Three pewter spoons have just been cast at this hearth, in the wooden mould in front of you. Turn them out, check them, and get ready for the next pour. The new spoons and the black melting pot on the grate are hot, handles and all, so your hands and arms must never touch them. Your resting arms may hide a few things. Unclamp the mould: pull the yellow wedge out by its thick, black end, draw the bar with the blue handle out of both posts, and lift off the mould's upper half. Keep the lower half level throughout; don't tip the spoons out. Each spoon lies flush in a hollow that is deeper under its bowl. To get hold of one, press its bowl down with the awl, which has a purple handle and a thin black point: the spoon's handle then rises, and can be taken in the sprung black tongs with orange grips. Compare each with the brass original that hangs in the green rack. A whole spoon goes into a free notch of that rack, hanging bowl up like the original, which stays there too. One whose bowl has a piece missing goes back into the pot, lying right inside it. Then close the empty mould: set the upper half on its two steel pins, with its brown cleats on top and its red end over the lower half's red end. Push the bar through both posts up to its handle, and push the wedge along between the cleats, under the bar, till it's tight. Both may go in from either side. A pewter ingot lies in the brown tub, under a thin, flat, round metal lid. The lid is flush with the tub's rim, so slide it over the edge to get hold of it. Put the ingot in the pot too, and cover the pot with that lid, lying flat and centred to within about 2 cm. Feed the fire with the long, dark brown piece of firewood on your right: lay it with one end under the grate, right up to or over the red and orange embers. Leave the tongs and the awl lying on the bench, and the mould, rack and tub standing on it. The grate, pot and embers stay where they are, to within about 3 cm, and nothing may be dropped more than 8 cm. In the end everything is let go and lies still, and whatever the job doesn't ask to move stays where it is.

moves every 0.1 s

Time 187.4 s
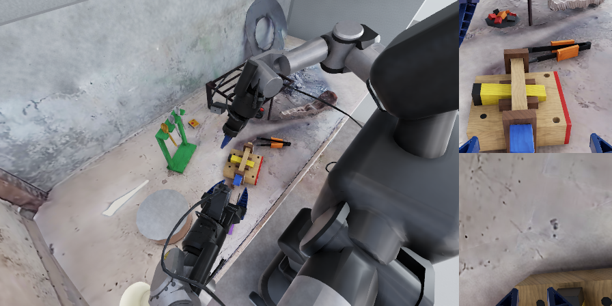C554 R496655367459589482543536583018e584579403 L506645321540528587591496460069e495576219

L503493505500506498500e499511498
L501494504499506498500e500512498
L498495503498505499500e500512497
L494497502497504499500e501513497
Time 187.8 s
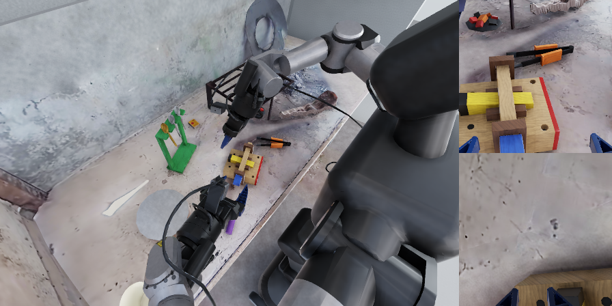C554 R496655367459589482543536583018e584579403 L506642323548529583588491453069e495581218

L490499500496502500500e502513496
L485500499495500501500e503513495
L480501497493498502500e504512494
L474503495492496502500e505512494
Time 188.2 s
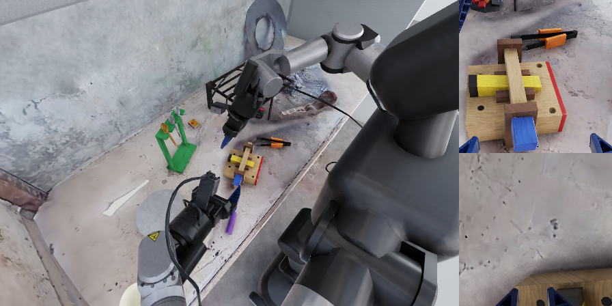C554 R496655367459589482543536583018e584579403 L501643322548535580588487453069e496585217

L468504492492494502500e506512493
L463504490491491503500e507511493
L459503487490489503500e509510492
L456503483490487503500e509509491
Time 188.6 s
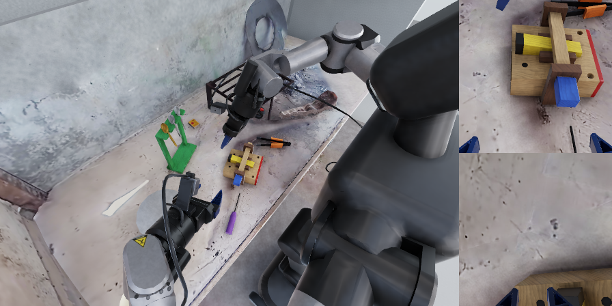C554 R496655367459589482543536583018e584579403 L484645317535550579594483469069e499590213

L454502480491484503500e510508491
L453501476491483502500e511507491
L453501473492482502500e510506491
L454499471493481502500e511505492
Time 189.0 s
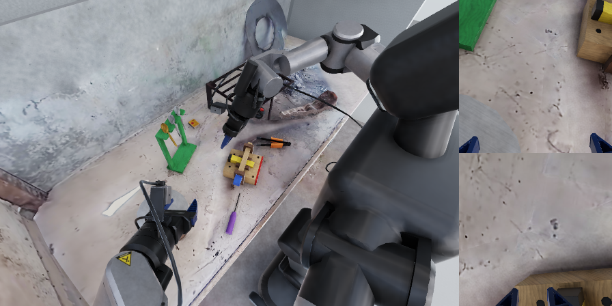C554 R496655367459589482543536583018e584579403 L465646307513561578599484496069e503593210

L457498469493482501500e510505492
L461497469494483501500e509504494
L466496471495484502500e509503494
L472496473496486501500e508502494
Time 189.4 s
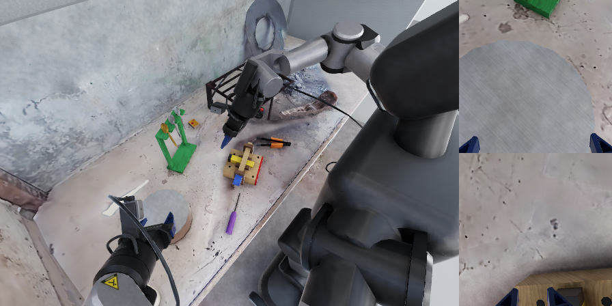C554 R496655367459589482543536583018e584579403 L450644294494568573597485521069e507594207

L477496478497488501500e506501496
L483497483498491501500e504501497
L491498490499495500500e502501499
L496500495e500501500
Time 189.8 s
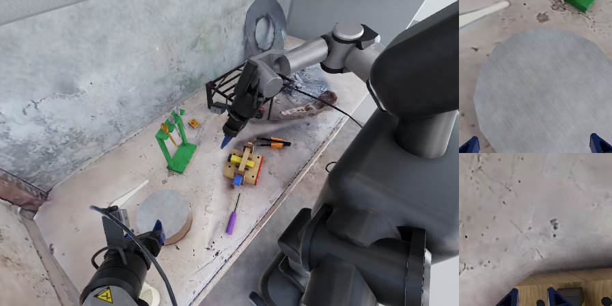C554 R496655367459589482543536583018e584579403 L444643289486570571594486532069e509595206

L498500499
hold
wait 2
L494508506
L488516513
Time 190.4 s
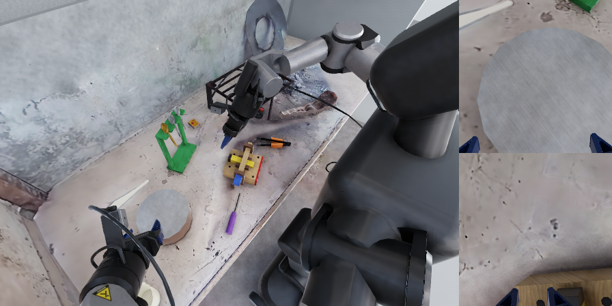C554 R496655367459589482543536583018e584579403 L442646290486570570594486532069e507595207

L486518516
L486517516
L486518516
L485517516
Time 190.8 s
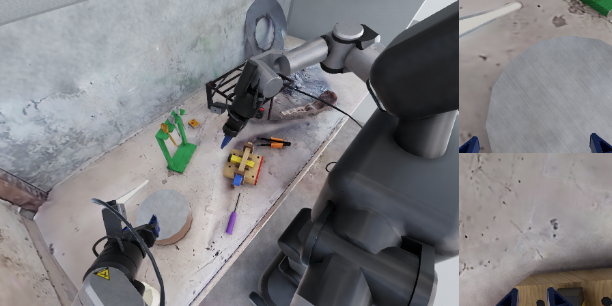C554 R496655367459589482543536583018e584579403 L436653296486570570594486532069e501597213

L485517517
L485517517
L489516514
L493514511
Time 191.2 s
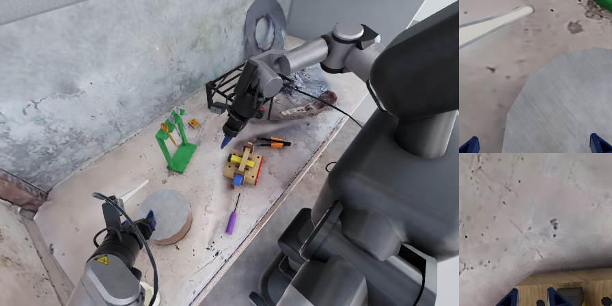C554 R496655367459589482543536583018e584579403 L431660302486570570594486532069e496602219

L497512507
L500510504
L502505502
L504502502
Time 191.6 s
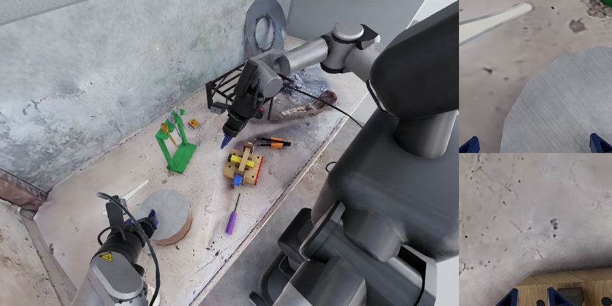C554 R496655367459589482543536583018e584579403 L431664303486570571594486532069e495604220

L506500501
L506500501
L507500502
L509501502
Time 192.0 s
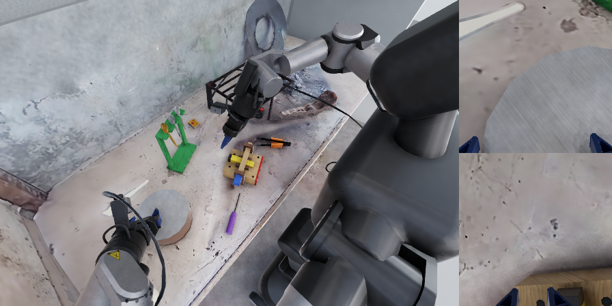C554 R496655367459589482543536583018e584579403 L434664304486569571594486532069e496603219

L509501502
L510501502
L510501502
L510501502
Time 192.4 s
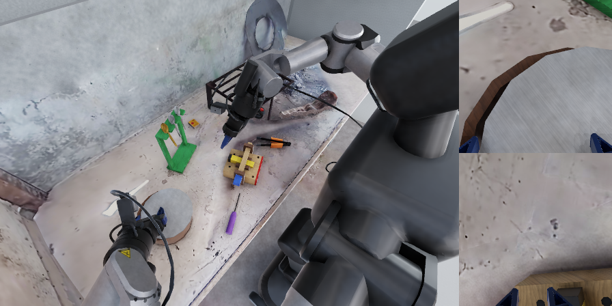C554 R496655367459589482543536583018e584579403 L438664305486569571594486532069e498602217

L510501502
L510501502
L510502502
L511502502
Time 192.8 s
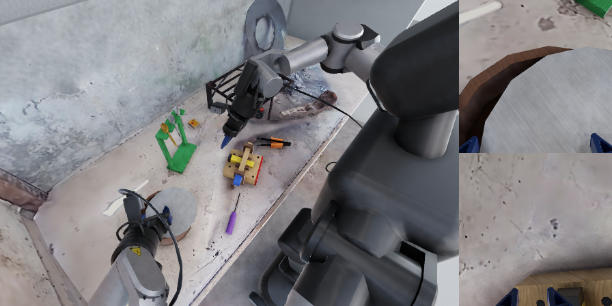C554 R496655367459589482543536583018e584579403 L441664306486569571594487532069e499601215

L507502501
L503501500
L499489498
L497478496
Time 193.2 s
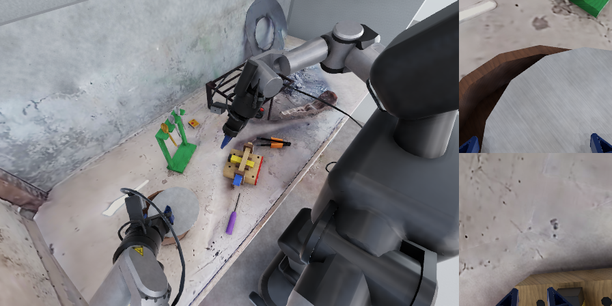C554 R496655367459589482543536583018e584579403 L443663306486570570594486532069e499599214

L497473493496501501493
L501475490492501502493
L503475488490501502488
L505477485490501502492
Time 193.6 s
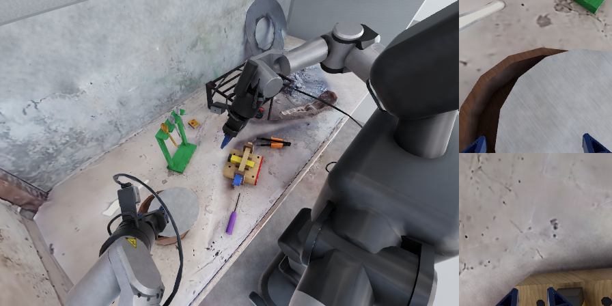C554 R496655367459589482543536583018e584579403 L443650302485576563594491532058e499587214

L505477485490501502488
L505477485489501502491
L504476486490501502487
L504475486490501502491
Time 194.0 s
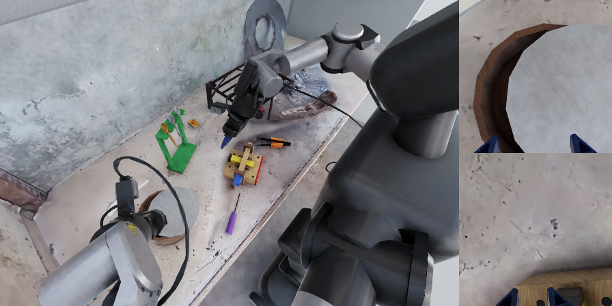C554 R496655367459589482543536583018e584579403 L445641295484585550595498532043e500580213

L502485492494500502495
L500495499
hold
hold
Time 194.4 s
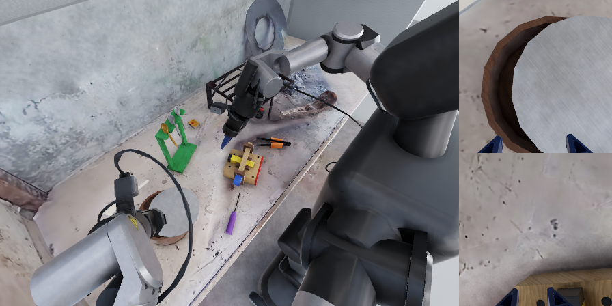C554 R496655367459589482543536583018e584579403 L445638294483586548595501532040e500579213

hold
R499500497499500500500e500501500
R498501489497499501500e499502500
R496502478494497503500e498504499
R496503466492494504500e497506499
R496503458489493504500e495509498
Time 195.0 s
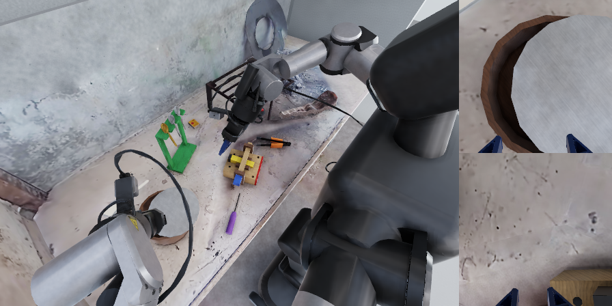C554 R493655356456585471536547581018e583581403 L445638294483586548595501532040e500579213

R496502450487492505500e494511497
R495500445485493507500e494512496
R495496440484494508500e494513496
R496492440483495508500e493515495
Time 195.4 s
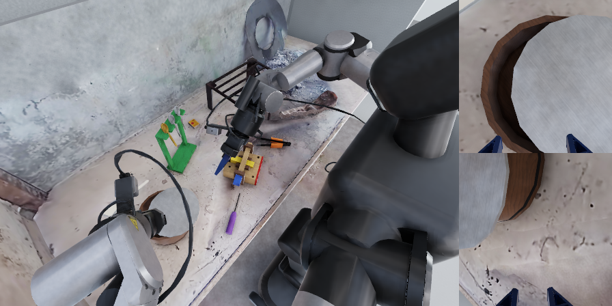C554 R490653333450570449523567570018e581586401 L445638294483586548595501532040e500579213

R496488440481496509500e493517494
R494486445481498509500e493518494
R494484449481501509500e493518493
R492482455481504509500e493519492
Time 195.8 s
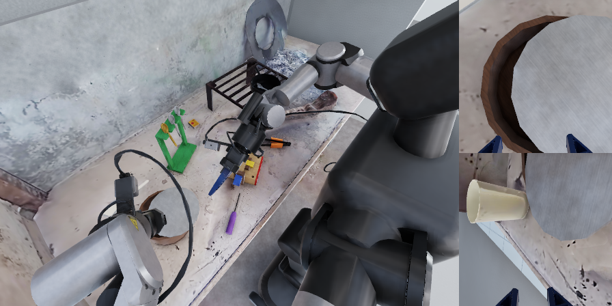C554 R487646314443548434512585551018e579592399 L445638294483586548595501532040e500579213

R492483463482506508500e494519492
R490486472484509506500e494519491
R489490479485512505500e494519490
R490495486488513504500e496521490
